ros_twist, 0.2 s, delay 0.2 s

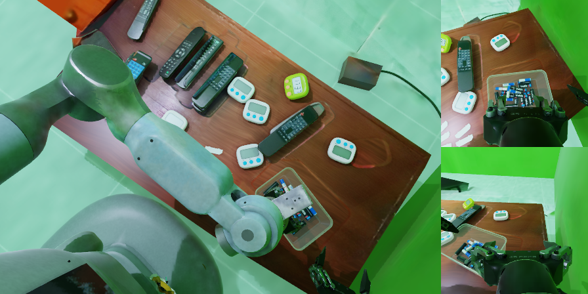R 420 -320 146, 78 24 -58, 28 -96 -3, 103. L 411 -145 162, 35 -19 -92, -31 -95 8, 59. Camera 282 -40 1012, 13 13 -98, 70 -71 0

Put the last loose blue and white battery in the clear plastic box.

finished: true
